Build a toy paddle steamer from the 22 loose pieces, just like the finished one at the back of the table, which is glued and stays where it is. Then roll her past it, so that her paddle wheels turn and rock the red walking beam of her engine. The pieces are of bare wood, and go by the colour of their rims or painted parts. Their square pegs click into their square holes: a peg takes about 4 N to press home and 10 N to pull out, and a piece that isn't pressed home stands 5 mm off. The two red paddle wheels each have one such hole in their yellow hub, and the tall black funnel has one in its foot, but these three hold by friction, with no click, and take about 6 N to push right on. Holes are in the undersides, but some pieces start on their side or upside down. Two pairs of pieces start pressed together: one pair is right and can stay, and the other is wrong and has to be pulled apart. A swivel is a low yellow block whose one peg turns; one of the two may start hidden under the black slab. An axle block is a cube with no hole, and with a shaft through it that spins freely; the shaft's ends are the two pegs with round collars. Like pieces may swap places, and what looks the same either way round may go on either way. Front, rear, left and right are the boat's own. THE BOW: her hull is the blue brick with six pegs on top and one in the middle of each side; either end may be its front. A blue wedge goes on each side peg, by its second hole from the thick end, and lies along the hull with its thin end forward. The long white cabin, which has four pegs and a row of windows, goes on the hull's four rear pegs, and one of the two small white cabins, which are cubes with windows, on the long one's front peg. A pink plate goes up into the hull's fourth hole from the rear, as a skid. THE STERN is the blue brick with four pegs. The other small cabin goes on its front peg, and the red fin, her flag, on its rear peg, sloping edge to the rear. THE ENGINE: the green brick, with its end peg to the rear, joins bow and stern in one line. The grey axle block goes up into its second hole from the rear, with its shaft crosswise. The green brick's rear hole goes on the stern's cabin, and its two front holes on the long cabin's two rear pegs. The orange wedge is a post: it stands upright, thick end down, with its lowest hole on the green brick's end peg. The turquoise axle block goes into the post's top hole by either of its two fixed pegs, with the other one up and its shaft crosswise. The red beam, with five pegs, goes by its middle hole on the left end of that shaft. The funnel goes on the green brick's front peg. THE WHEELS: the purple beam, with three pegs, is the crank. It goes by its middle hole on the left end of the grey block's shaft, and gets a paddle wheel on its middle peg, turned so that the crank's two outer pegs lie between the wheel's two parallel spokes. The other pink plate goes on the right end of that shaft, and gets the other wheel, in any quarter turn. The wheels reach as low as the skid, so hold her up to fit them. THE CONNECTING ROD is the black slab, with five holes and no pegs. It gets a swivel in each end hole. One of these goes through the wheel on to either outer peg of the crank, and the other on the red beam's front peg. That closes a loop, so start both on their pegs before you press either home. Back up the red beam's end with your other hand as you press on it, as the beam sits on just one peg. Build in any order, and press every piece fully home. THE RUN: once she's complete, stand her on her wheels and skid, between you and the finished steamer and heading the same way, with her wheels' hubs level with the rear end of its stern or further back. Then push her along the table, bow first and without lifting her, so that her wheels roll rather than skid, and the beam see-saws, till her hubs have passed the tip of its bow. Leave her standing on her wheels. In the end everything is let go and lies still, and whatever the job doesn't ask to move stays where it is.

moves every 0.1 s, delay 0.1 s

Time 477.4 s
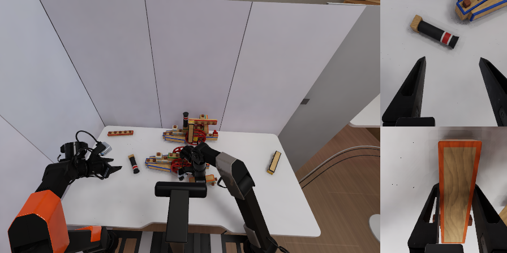C546 R519697346507600500491500600031 L424663349541572555581499441058

L521516514496521497500
L522516515497520496500
L522517515497520496500
L522516515498520496500
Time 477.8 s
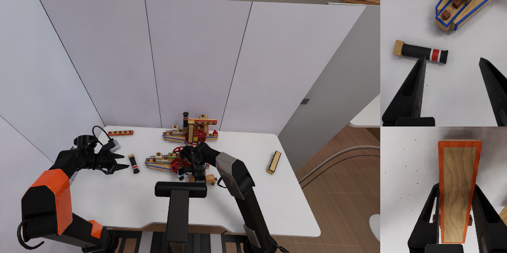C546 R519697346507600500491500600031 L433667355559571539558497418058

L522516516498520495500
L523517516498519494500
L523518516498519494500
L524519516499519493500
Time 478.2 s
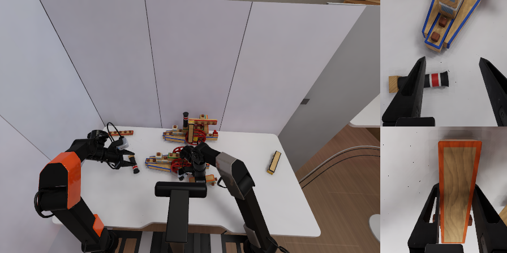C546 R519697346507600500491500600031 L441671361572566523534496406058

L524519517499519492500
L524520516499517492500
L522519515499515493500
L518516511499512495500
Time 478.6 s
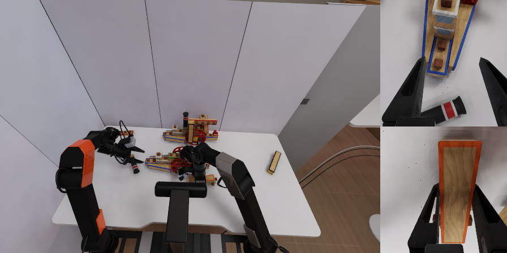C546 R519697346507600500491500600031 L449676367582557507510498401058

L515514508498508496500
L513512505499505497500
L512509503499504497500
L511506502500504498500
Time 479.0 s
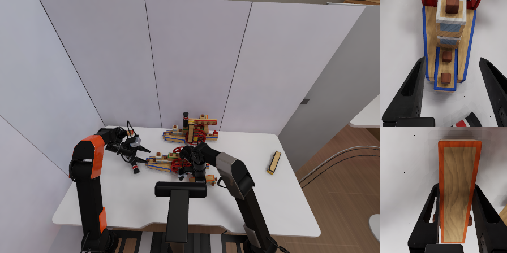C546 R519697346507600500491500600031 L453679369584554501503496400058

L510505502500504498500
L509505502500504498500
L509505502500504498500
L509505501500503498500
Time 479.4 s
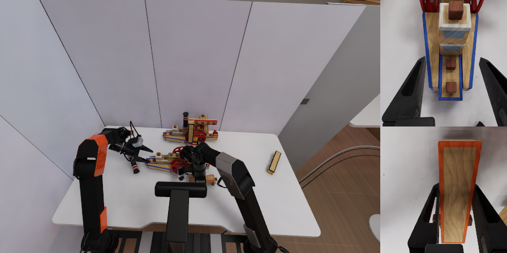C546 R519697346507600500491500600031 L456681370586552498499498400058

L506503500
L504502499
L502501499
L502500499
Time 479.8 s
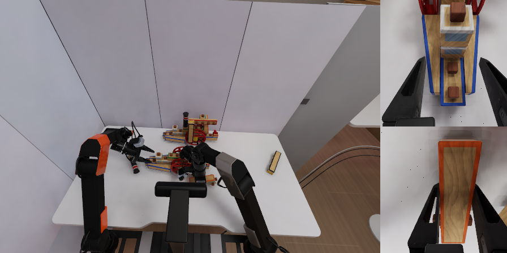C546 R519697346507600500491500600031 L457682370586551497498498400058

L502500499
L503500499
L502500499
hold
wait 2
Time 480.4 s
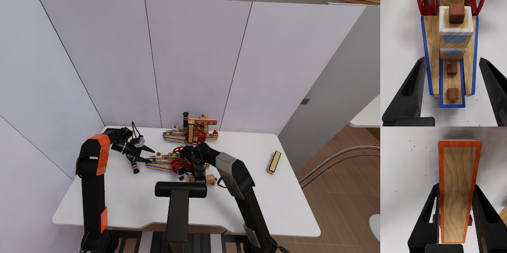C546 R519697346507600500491500600031 L458682370586550496497498400058

L508505499
L514508499
L516508497
L513506497
L511504498
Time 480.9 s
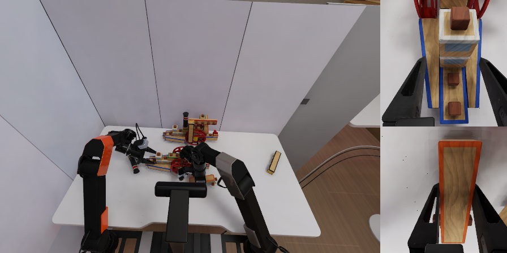C546 R519697346507600500491500600031 L462685370586550496497497400058

L509503499
L507503499
L506503499
L505503500
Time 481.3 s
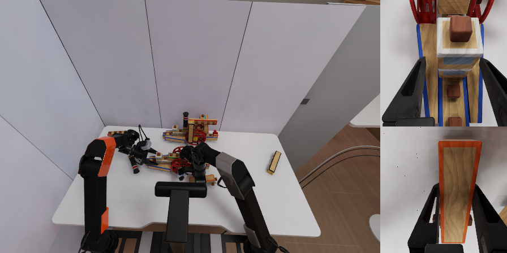C546 R519697346507600500491500600031 L466686370587550496497498400058

L505502500
L505503500
L503502499499499501460
L501500499499499501460
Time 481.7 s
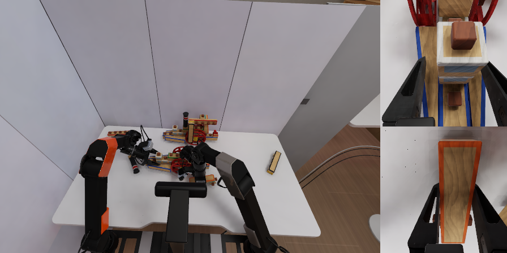C546 R519697346507600500491500600031 L468688370587550496497497400045

L500499500500500500460
L500499500501500500468
L500500500500500500468
L500499500500500500468
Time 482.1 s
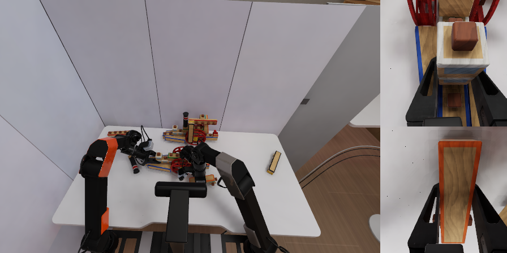C546 R519697346507600500491500600031 L468688370586550496497497400032

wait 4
R500488500501501500490
R499476500502502500490
R498466498508505501490
R496462496514509503490
R496462494516510505490
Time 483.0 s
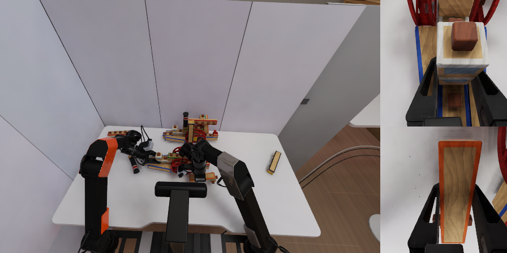C546 R519689347508599508500492600031 L468688370586550496497497400032

R498463495516511507490
R503467497513514508490
R505469498511515509490
R505471499509515510490
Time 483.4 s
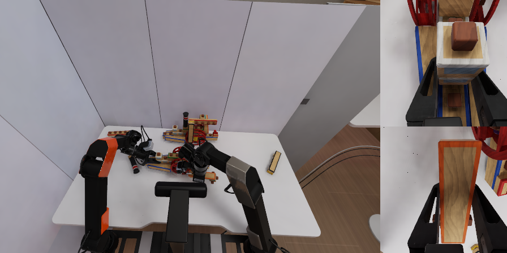C546 R519679346503597524521476595031 L468688370586550496497497400032

R505472498508515511490
R504474498506515512490
R503476497505515512490
R501478497503515512490
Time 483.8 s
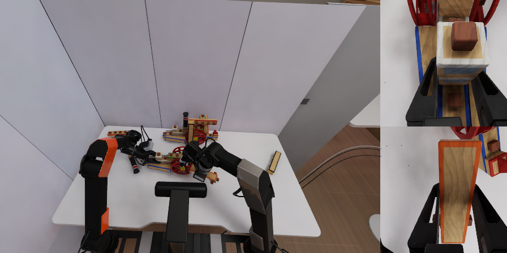C546 R519672347496595532545473585031 L468688370586550496497497400032

R499480496502515513490
R497481495501514514490
R495481495500514514490
R493483494498514514490
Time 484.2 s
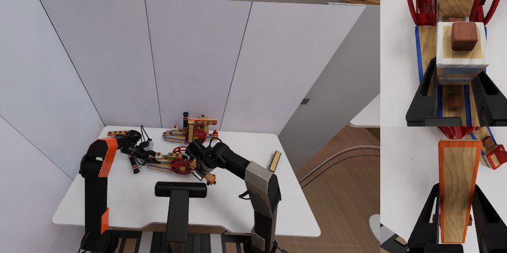C546 R518668346488593533564482574031 L468688370586550496497497400032

R491484494498513515490
R488484493497512515490
R487484491495512515490
R484485490494511515490
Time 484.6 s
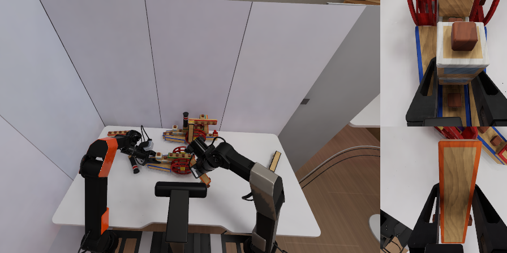C546 R513664344477592532580499560031 L468688370586550496497497400032

R482485490493510515490
R480486489492510514490
R479487489491510514490
R477489487489508513490
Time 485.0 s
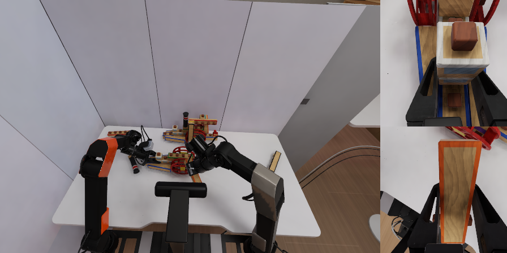C546 R505659341462589526587525542031 L468688370586550496497497400032

R477490486488507512490
R478490486487507511490
R478491484486507511490
R479491484485506510490
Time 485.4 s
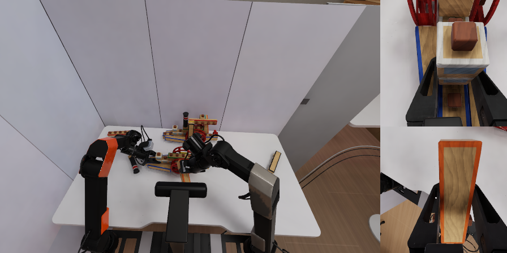C546 R497657337451586517586544527031 L468688370586550496497497400032

R480491484485505509490
R488493490491503506490
R490495490492502504490
R490493489490503505490
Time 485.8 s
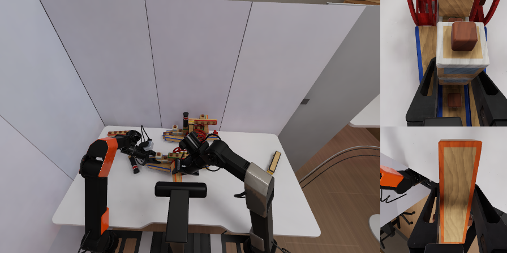C546 R490654332442581505581557511031 L468688370586550496497497400032

R489493489490502505490
R494495492494501503490
R495495492495501502490
R495494491493501502490
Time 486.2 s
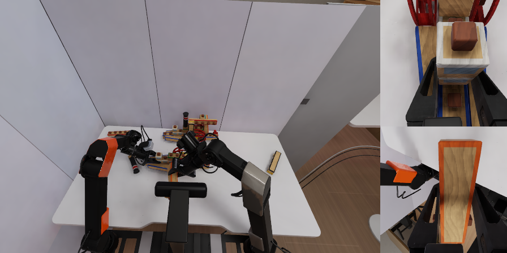C546 R486653330438579499579562502031 L468688370586550496497497400032

R495493491493501503490
R495495493493501502490
R496495492494501502490
R496495493495501502490
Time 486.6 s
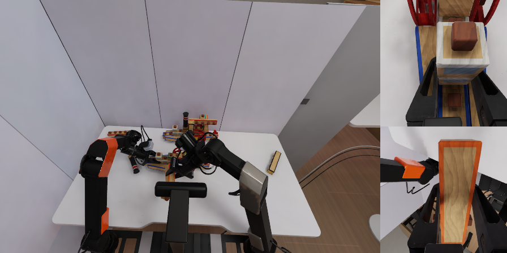C546 R484652328436576493577564494031 L468688370586550496497497400032

R499496494497500501490
R500496496
R501496496
R502496496
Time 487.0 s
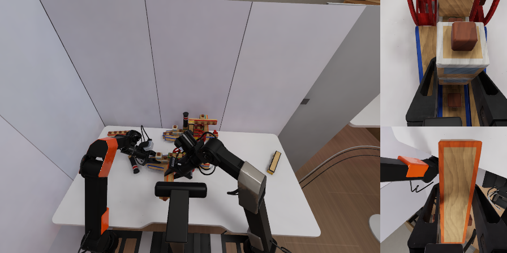C546 R483652328435576492576564492031 L468688370586550496497497400032

R502496496
R502497496
R501497497
R501498497
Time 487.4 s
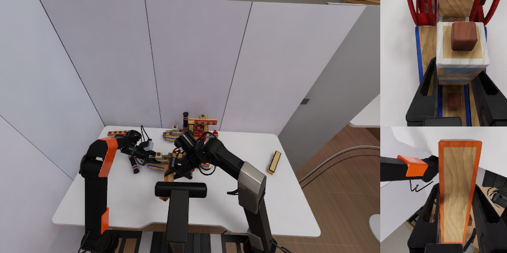C546 R483652328435576491576564492031 L468688370586550496497497400032

R501498498
R501498499
hold
hold
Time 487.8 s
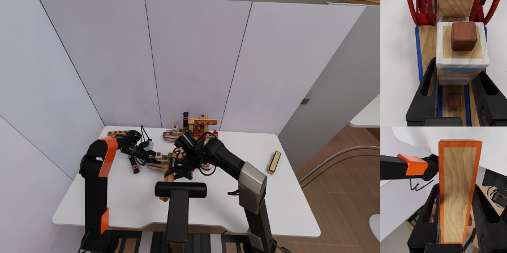C546 R483651327435576491576564492031 L468688370586550496497497400032

hold
R495496495493502503490
R489493491485504505490
R488492492482505504490
R489493494482505503490
R491496495482504502490
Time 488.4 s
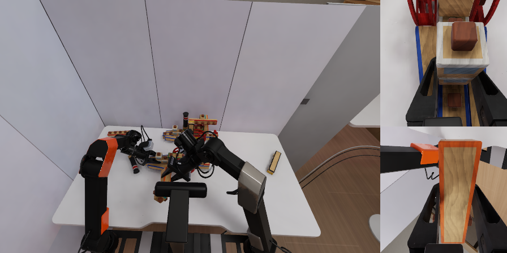C546 R480647323429568480571566475031 L468688370586550496497497400032

R492496496481504502490
R494495500481505502490
R496495502482505502490
R498494503482505502490
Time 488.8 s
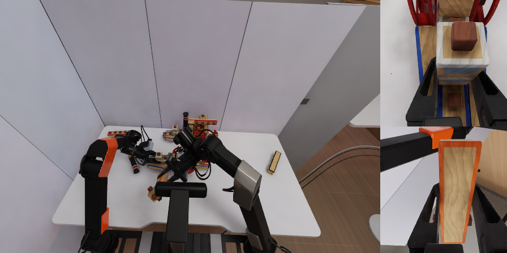C546 R477643320426558467566559454031 L468688370586550496497497400032

R499492504482506502490
R502492507482506501490
R504492509482506501490
R505491512482507502490
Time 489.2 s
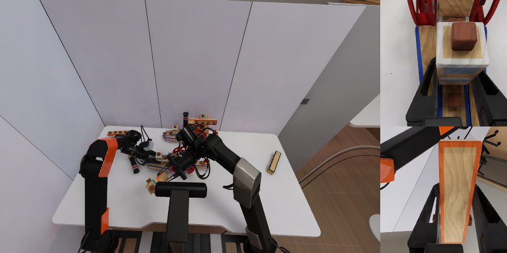C546 R477640320422546458561544434031 L468688370586550496497497400032

R507492513483507502490
R510491514483507502490
R512489516483508503490
R515491519484509503490
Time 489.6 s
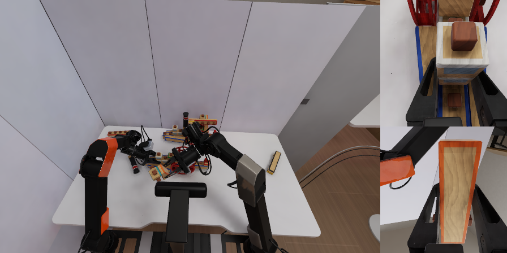C546 R480636326416531455552522418031 L468688370586550496497497400032

R518492520485509503490
R523495523485509503490
R525498525485510503490
R527505526488511502490
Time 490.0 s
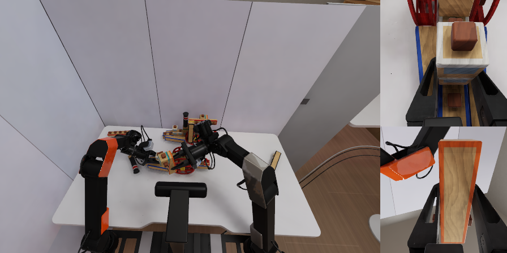C546 R487635335410518460541501409031 L468688370586550496497497400032

R529508524491510502490
R527509522492509501490
R525514522496508500490
R524519522498507500490
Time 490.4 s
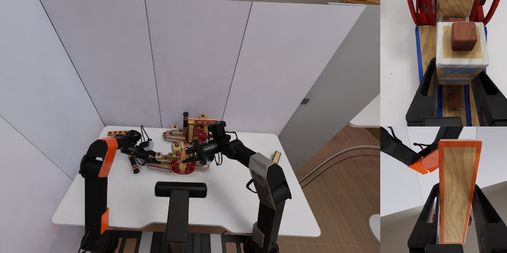C546 R496638342406513468531491405031 L468688370586550496497497400032

R524523523498507499490
R515517516499505499490
R514520516499505498490
R516525519501506497490
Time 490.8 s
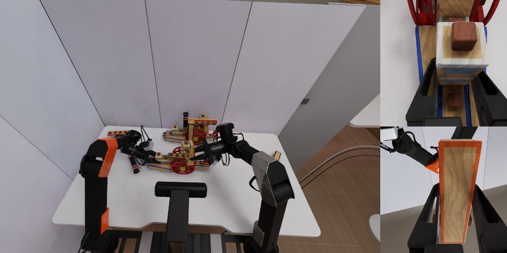C546 R504644349404513476523491403031 L468688370586550496497497400032

R520530524501508496490
R513523518500506497490
R512523518500506497490
R514526521503508497490
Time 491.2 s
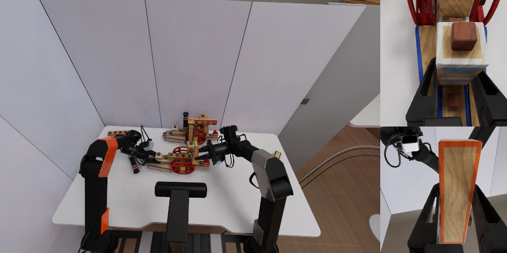C546 R510653355403517484515492401031 L468688370586550496497497400032

R517528525504509497490
R515526523504508497490
R512521519504507498490
R509517516503505498490
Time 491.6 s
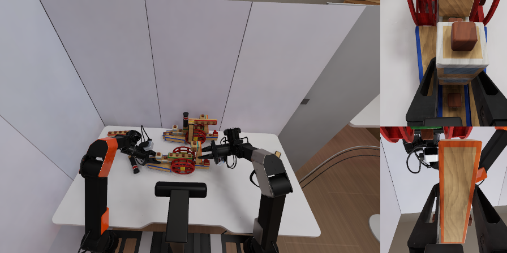C546 R515661363402521495505499400031 L468688370586550496497497400032

R508515513502505498490
R505510509501503499490
R501508508501503499490
R498508508502503499490
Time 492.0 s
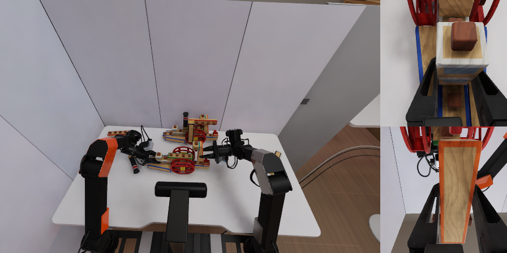C546 R517664367402522500501501400031 L468688370586550496497497400032

R498509508502503499490
R498508506
R496507504
R494507502
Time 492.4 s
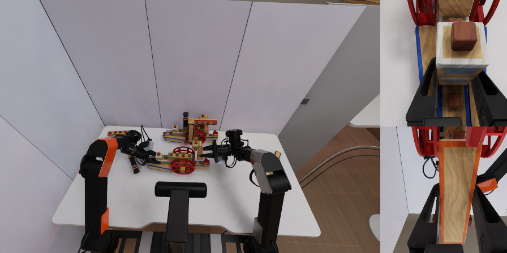C546 R517666369403522503497503400031 L468688370586550496497497400032

R494507501
R496505501
R498504502
R500503502
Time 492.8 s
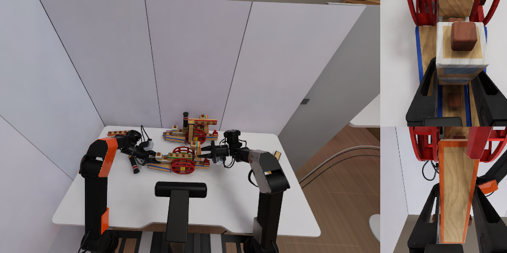C546 R515667369403523503498503400031 L468688370586550496497497400032

R500503502
R500503502
R500503501
R500502501
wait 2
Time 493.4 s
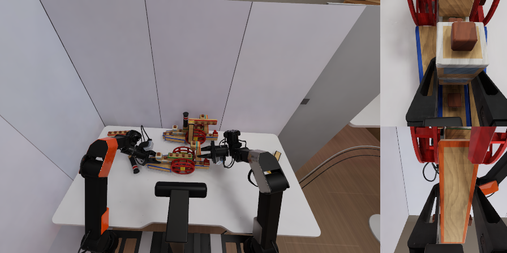C546 R515668369403523503497502400031 L468688370586550496497497400032

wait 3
R499502499499500500490
R499504498498500499490
R498505498
R498506497498500500490
R499504498
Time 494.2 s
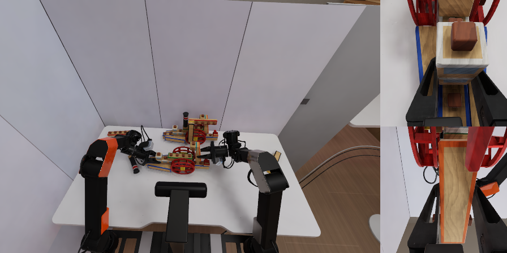C546 R514669369403523503497501400031 L468688370586550496497497400032

R499502499
hold
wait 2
R498500500
R496500500
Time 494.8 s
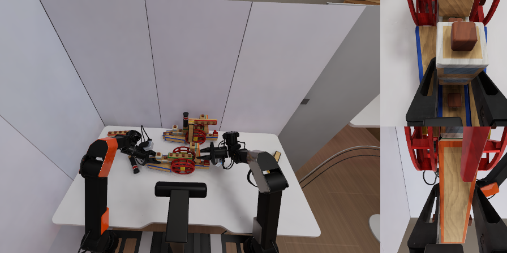C546 R514670368403523503497500400031 L468688370586550496497497400032

R495500500
R495500500
R494500500
R496500500
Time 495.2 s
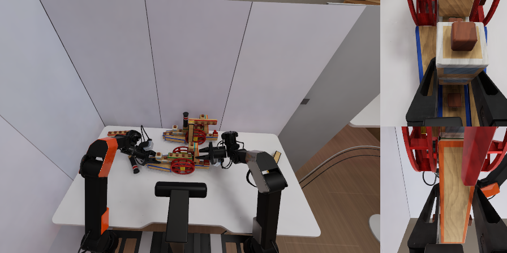C546 R512670369403523503497500400031 L468688370586550496497497400032

hold
hold
hold
R496499498 L502500499
R493499497500498500490 L504500498
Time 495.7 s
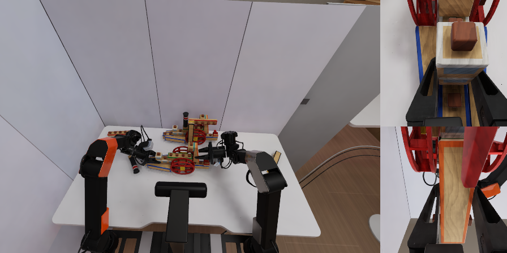C546 R512670369403523503497500400031 L468688370586550496497497400032

R491498497 L506499498501502499490
R490497496501497501490 L508498497
R489497496501497501490 L509498497500503499490
R487496495502497502490 L511498496500504498490
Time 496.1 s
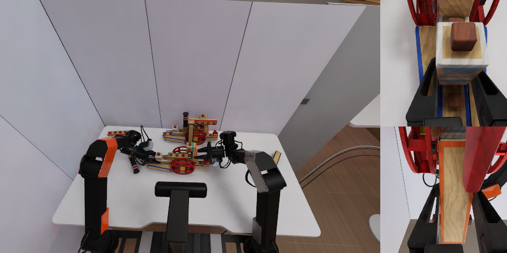C546 R511670369403524503497499400031 L468688370586551497498497400032

R487496494502497502490 L511498496500503498490
R488497493503496501490 L511498495500503498490
R488497493502496501490 L511498494500503498490
R488497493502496501490 L511498495500503498490
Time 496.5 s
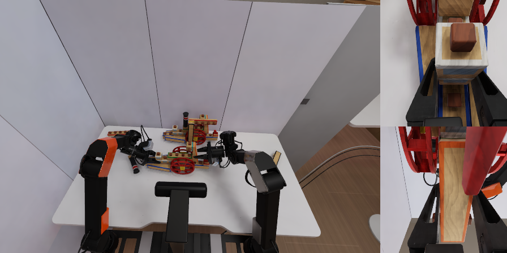C546 R510669369403523503497499400031 L467688370586551497498497400032

R488497493502496500490 L512498495500504498490
R488497493502496500490 L512498495500504498490
R492498495501497501490 L509499496500503498490
R495499496501498501490 L507499497
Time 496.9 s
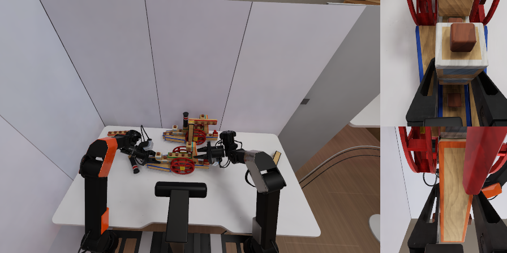C546 R510669369403523503497499400031 L467688370586551496498497400032

R497500497 L505500497500502499490
R499500498501499499490 L503500498
R502501499500500499490 L501501499500500499490
R504501500 L499501499
